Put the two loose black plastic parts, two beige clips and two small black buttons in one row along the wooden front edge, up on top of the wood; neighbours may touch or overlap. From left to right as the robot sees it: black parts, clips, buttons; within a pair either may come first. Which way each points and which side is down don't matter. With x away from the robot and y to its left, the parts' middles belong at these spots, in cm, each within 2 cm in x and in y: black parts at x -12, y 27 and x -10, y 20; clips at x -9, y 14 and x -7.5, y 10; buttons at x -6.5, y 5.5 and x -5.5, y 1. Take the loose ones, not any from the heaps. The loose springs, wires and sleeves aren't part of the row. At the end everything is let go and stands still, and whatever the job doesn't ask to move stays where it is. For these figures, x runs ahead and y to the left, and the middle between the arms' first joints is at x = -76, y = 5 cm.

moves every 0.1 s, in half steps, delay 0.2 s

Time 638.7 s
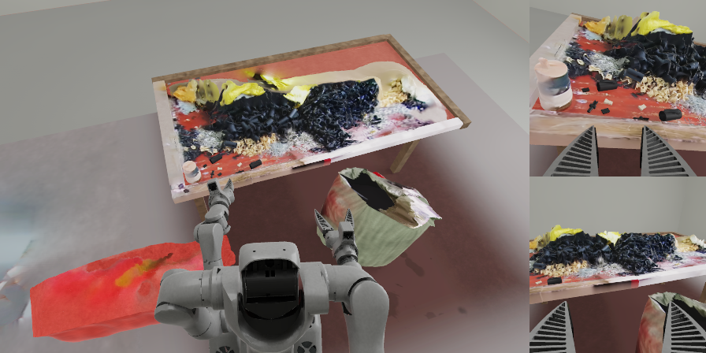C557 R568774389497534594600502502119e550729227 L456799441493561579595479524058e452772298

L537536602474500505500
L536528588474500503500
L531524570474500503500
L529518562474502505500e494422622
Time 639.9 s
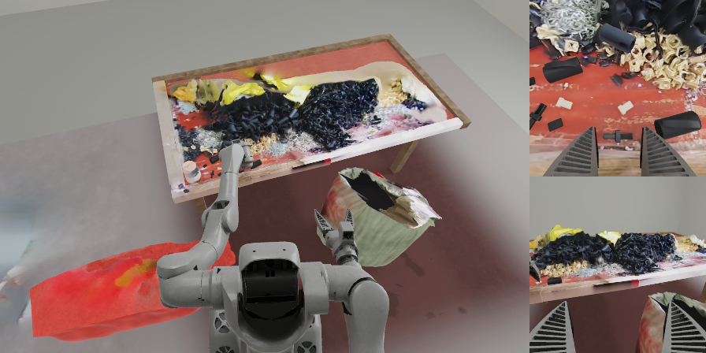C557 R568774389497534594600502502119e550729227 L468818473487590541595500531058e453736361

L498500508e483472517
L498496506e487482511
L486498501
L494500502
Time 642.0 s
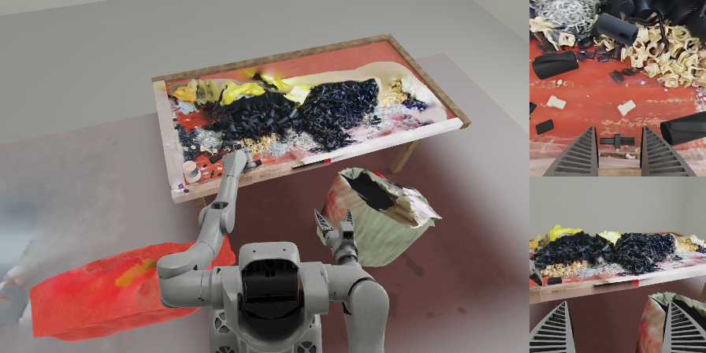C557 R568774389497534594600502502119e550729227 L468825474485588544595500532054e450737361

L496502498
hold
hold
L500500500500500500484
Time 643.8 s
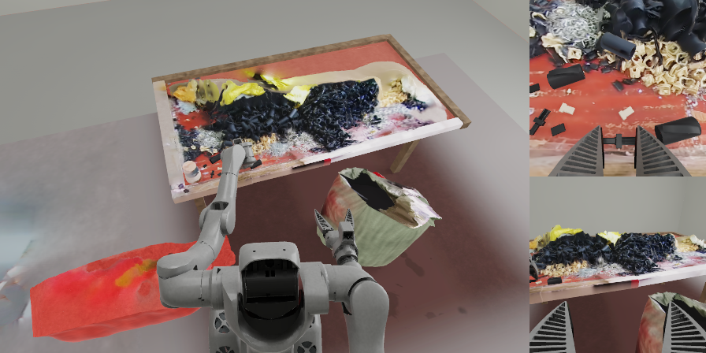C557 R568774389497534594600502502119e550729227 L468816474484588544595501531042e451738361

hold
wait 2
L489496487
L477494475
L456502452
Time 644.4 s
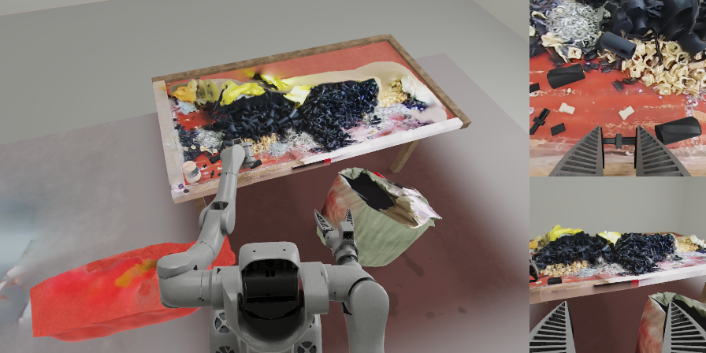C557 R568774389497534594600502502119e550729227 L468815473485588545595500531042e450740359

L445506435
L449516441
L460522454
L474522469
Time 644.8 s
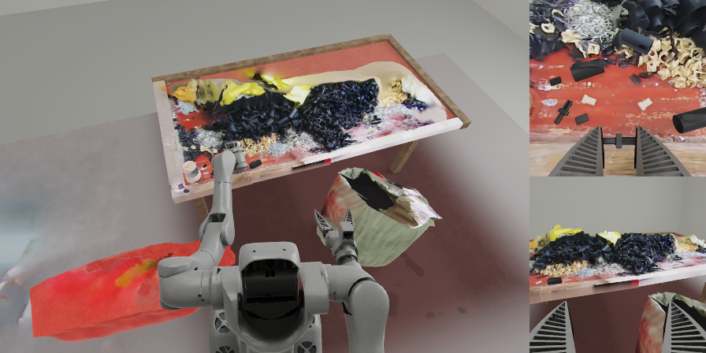C557 R568774389497534594600502502119e550729227 L459815464485588545595500531042e450749352

L483520479
L493514488e506508490
L498510494e508504494
L504506496
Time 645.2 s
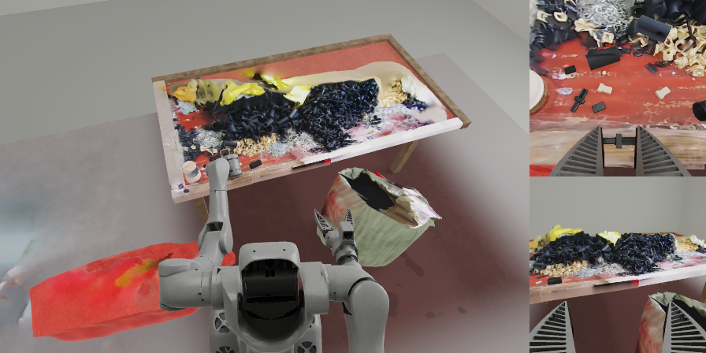C557 R568774389497534594600502502119e550729227 L454818460484588544595501532042e449753347

L500504498
L498504498498500500514
L498504498498500500514
L498502498500500500510
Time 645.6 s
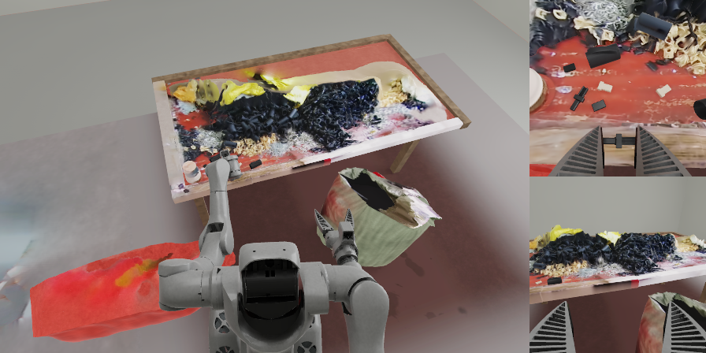C557 R568774389497534594600502502119e550729227 L455819460485588544595501532043e449754346

hold
hold
hold
hold
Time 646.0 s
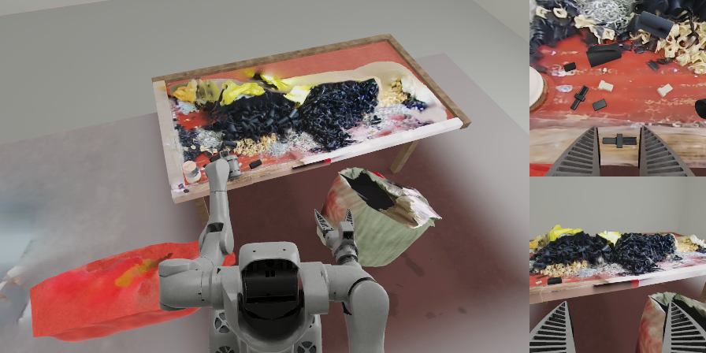C557 R568774389497534594600502502119e550729227 L455819460485588544595500532053e449754346

L496488510
L489478519
L472476547500508500500
L455480566498518500500
L444488573498524500484
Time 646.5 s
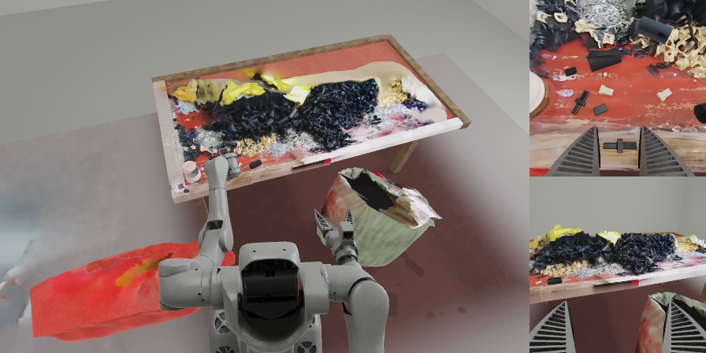C557 R568774389497534594600502502119e550729227 L453817463486589544596500529053e445749351

L438496573500526502484
L443502555500522502492
L448502539500516502500
L469498522500508500500
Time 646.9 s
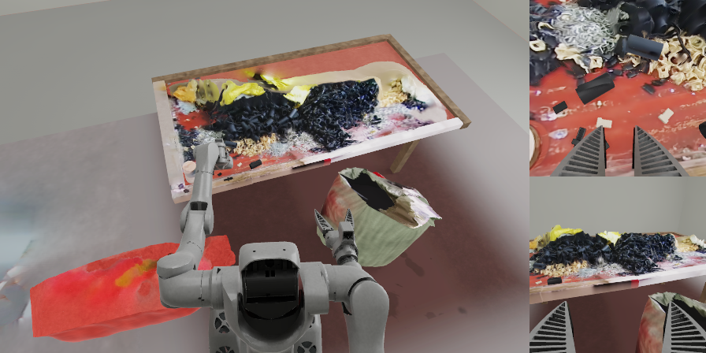C557 R568774389497534594600502502119e550729227 L446818476495589544600500510036e432735361

L481494513
L494496506
L498498504
L498498502
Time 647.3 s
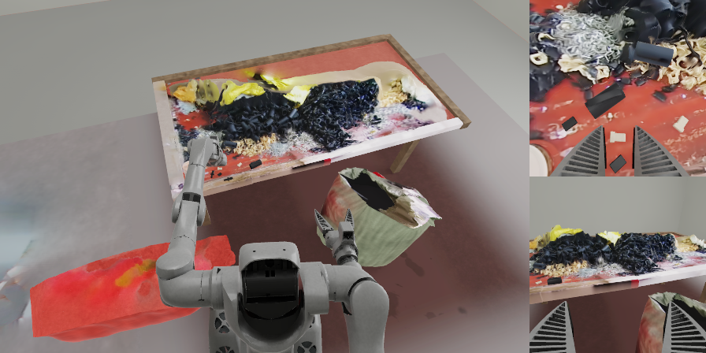C557 R568774389497534594600502502119e550729227 L443818478497590544600500506036e427727365

L498498502
hold
hold
hold
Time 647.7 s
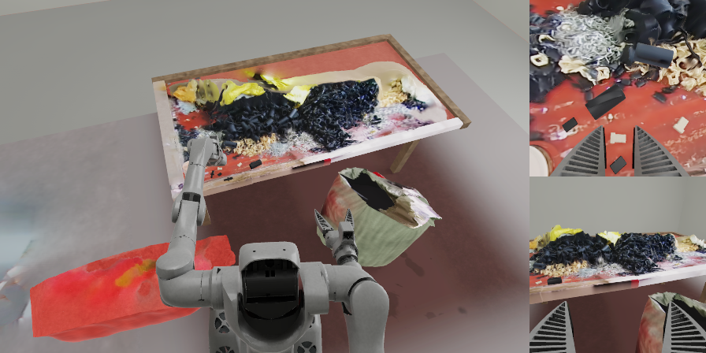C557 R568774389497534594600502502119e550729227 L443818479497590544600500506036e427728364

L498512500504498500500
L498524500
L500536496504498500500
L502534498506498500500
L502528496
L498520496
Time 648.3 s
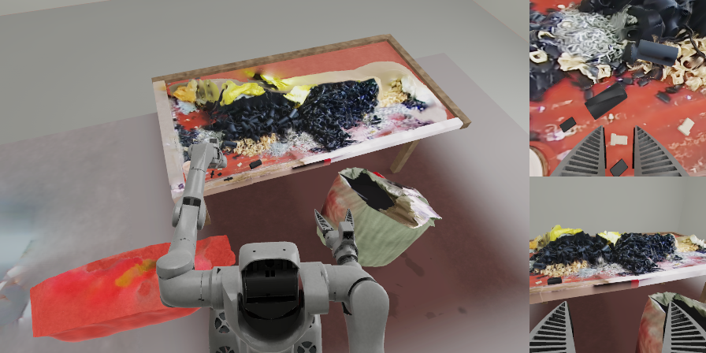C557 R568774389497534594600502502119e550729227 L443822479496588548600500507036e427731363

L498510500
L500510498502500500500
L500506498
L500506498e492498500
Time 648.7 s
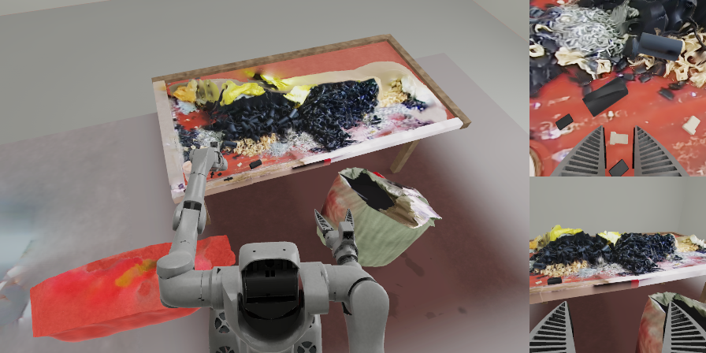C557 R568774389497534594600502502119e550729227 L443825479496587549600500508036e427734361

L500502500500500500490e494492504
L496500502500500500490
L500500500500500500495
hold
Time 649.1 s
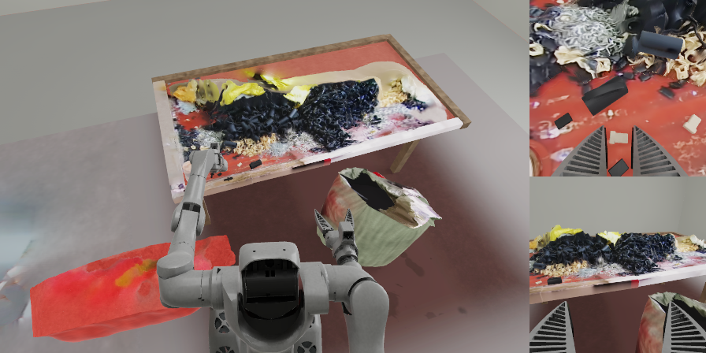C557 R568774389497534594600502502119e550729227 L442826479496587549600501508027e426734360

hold
hold
L502500500500500500484
L502500500500500500484
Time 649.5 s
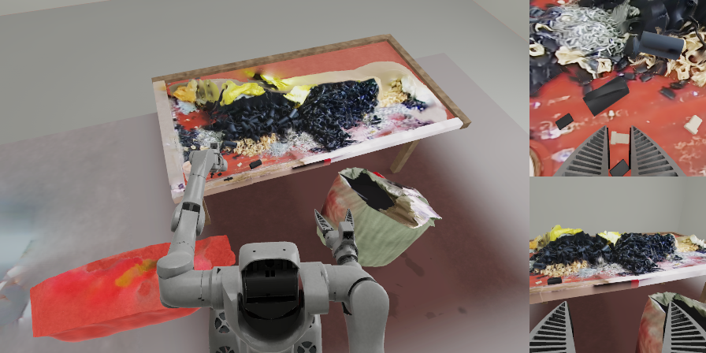C557 R568774389497534594600502502119e550729227 L442826479496587550600500508027e426734360

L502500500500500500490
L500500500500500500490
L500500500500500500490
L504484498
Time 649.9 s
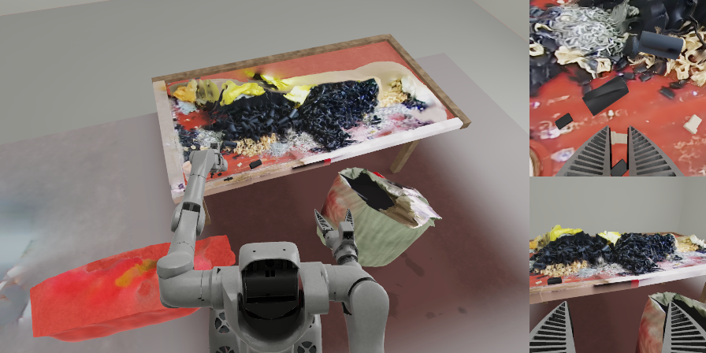C557 R568774389497534594600502502119e550729227 L443826479496587549600500508021e426735360

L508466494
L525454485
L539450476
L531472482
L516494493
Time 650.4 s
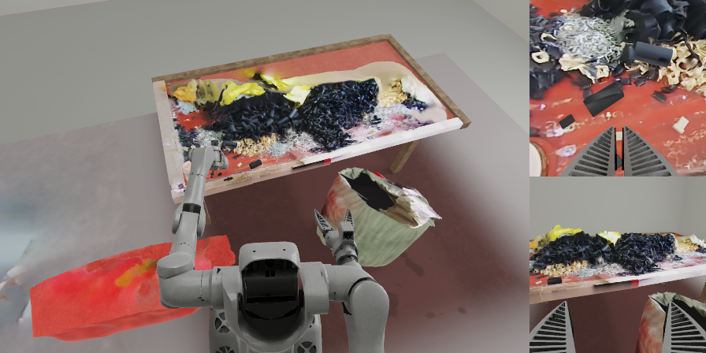C557 R568774389497534594600502502119e550729227 L445818477495587550600501509008e427736359

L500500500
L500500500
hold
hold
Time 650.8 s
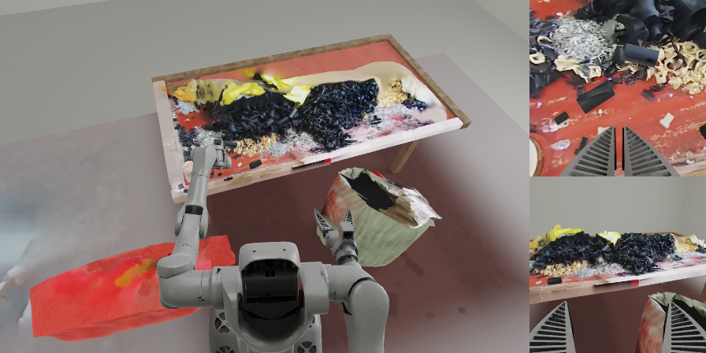C557 R568774389497534594600502502119e550729227 L448816476496587550600500508008e428738358

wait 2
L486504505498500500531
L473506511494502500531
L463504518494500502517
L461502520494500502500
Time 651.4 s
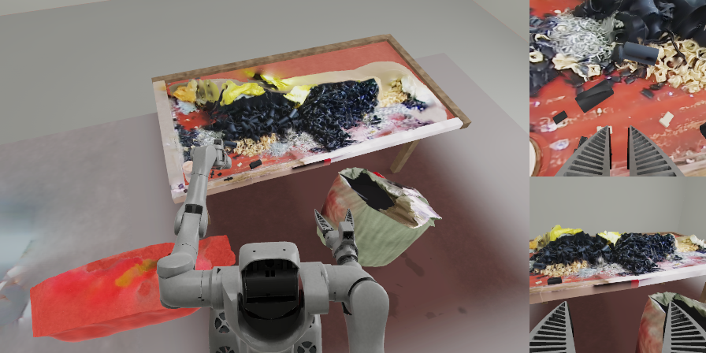C557 R568774389497534594600502502119e550729227 L448817476497588548600500507029e428736359

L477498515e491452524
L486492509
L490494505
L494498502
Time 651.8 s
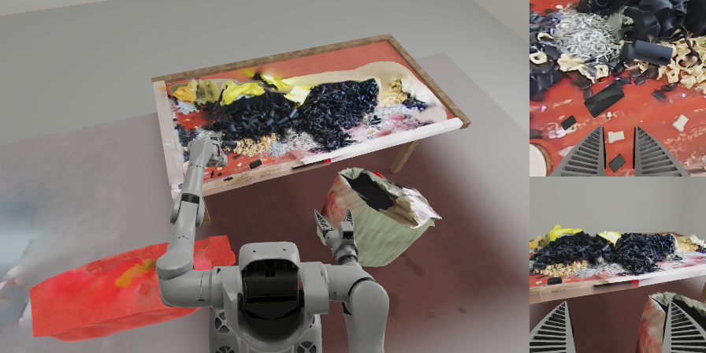C557 R568774389497534594600502502119e550729227 L443818478497589545600501506038e426727364

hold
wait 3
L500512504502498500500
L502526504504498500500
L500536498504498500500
